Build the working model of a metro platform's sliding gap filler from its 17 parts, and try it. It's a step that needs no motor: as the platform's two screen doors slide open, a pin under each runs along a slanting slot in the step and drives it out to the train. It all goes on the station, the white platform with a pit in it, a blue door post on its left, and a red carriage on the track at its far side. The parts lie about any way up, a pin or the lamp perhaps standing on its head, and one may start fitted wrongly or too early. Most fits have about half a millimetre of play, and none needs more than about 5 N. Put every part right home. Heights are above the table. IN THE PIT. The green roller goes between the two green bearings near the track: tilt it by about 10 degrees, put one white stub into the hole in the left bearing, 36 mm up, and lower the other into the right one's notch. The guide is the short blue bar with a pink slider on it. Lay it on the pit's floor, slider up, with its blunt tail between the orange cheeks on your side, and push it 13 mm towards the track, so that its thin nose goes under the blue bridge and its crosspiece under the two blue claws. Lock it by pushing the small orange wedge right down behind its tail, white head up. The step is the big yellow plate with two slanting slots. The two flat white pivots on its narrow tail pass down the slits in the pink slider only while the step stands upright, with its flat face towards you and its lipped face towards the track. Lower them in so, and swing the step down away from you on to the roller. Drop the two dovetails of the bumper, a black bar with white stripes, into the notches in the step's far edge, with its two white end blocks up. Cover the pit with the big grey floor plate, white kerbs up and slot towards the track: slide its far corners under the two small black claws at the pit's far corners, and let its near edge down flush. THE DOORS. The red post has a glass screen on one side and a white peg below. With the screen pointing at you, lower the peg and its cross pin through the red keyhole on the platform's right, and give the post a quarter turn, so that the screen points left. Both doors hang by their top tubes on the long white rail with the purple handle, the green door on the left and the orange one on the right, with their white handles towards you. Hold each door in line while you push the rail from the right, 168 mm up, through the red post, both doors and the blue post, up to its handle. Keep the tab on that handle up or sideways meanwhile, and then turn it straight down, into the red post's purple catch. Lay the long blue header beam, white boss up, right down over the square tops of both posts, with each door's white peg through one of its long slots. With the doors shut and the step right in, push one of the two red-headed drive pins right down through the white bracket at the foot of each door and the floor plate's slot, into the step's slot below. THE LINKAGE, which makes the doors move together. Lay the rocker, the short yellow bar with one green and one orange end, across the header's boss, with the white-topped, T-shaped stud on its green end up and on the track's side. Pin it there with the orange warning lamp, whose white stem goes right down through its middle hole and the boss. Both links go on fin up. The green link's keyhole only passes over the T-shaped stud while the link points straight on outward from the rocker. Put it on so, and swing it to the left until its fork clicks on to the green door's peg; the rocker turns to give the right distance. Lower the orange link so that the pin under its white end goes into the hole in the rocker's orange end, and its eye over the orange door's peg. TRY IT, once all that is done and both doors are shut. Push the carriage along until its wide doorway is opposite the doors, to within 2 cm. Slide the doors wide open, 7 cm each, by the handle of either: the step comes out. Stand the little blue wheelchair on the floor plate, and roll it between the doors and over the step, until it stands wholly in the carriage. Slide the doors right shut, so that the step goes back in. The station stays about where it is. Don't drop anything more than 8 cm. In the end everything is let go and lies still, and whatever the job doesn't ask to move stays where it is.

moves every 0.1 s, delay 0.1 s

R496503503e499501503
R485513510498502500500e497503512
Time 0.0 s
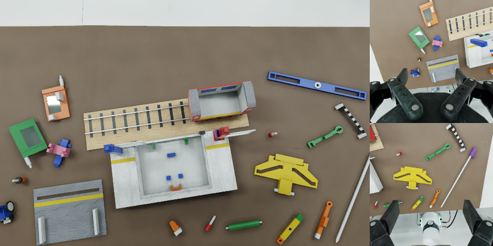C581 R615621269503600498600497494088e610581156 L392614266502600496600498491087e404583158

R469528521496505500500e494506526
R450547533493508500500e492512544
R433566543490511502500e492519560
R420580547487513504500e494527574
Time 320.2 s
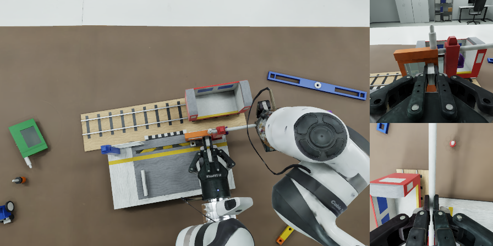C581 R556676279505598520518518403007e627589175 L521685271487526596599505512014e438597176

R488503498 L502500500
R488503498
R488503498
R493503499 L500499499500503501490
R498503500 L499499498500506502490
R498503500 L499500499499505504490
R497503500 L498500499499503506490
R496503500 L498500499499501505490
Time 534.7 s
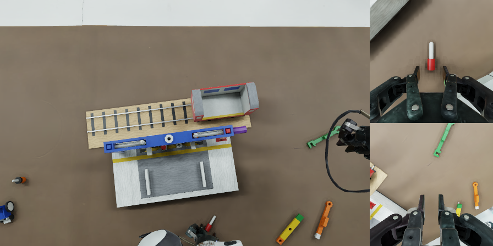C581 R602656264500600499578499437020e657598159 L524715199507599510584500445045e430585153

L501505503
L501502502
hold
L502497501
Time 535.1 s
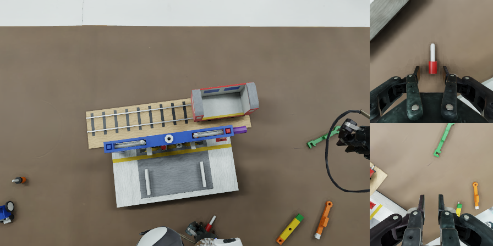C581 R602656264500600499578499437020e657598159 L523717200507599510584500445045e431586154

L502497500
L502497500
hold
hold
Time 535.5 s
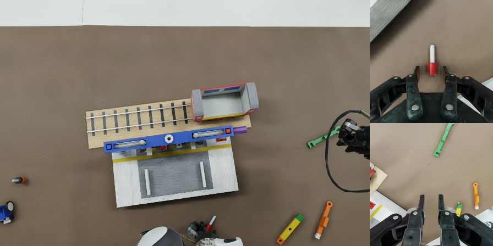C581 R602656264500600499578499437020e657598159 L524717200507599510584500445045e431586154

hold
hold
L499500499
L499500499499500501460
L499500499499500501460
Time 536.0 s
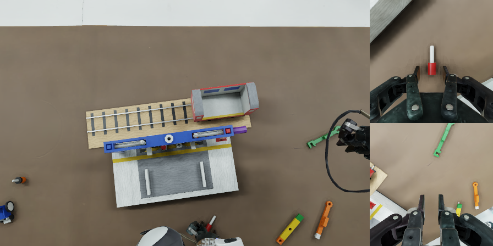C581 R602656264500600499578499437020e657598159 L524717200507599510584500445044e431586154

L499500499500500500460
L500500499500500500472
L500500499500500500485
L499500500500500500485
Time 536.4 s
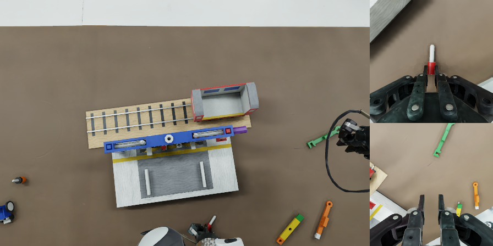C581 R602656264500600499578499437020e657598159 L524717200507599510584500445015e431586154

L499500500500500500485
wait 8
L499491499
L500482499
L498467503500501500490
L496454506500503500490
L486449520499510499490
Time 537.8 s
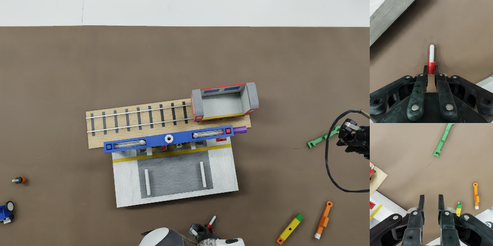C581 R602656264500600499578499437020e657598159 L524712201505599511583501445014e428585152

L477450532499517499490
L467453546499522499490
L462456554499525499490
L461457556498527499490
